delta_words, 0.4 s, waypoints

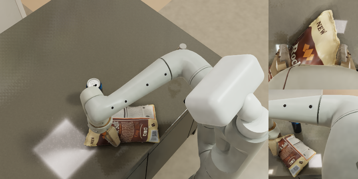R -119 1282 564, 0 100 1, -79 0 62, 127. Camera 1305, 0 86 52, 100 0 0

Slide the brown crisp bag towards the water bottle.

R right 63 up 4 away 36 ccw 10 close 1
